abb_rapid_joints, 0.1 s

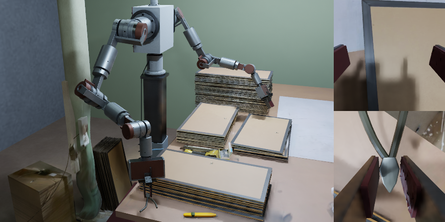R joints 84 -47 -65 -66 37 75 28, 238 -815 79, 8 -15 -99, -88 -47 0, 19. L joints -120 -87 104 -52 -24 47 9, 734 382 137, 53 -27 -80, -24 -96 16, 83. Torso joints 420. Base. Camera 680 -1998 925, -27 90 -34, 96 29 0
T_ROB_R: MoveAbsJ [84.1,-47.1,-64.6,-65.7,36.6,74.5,28.2], vmax, fine, tool0;
T_ROB_R: g_MoveTo 19.4;
T_ROB_L: MoveAbsJ [-120.4,-86.6,103.7,-51.9,-24.4,46.7,9.3], vmax, fine, tool0;
T_ROB_L: g_MoveTo 83.1;
Set_torso [420.0];
Set_base [0.0,0.0,0.0];

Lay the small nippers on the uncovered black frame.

T_ROB_R: MoveAbsJ [83.4,-46.5,-64.0,-67.4,37.0,76.0,28.9], vmax, fine, tool0;
T_ROB_R: g_MoveTo 0.0;
T_ROB_L: g_MoveTo 83.9;
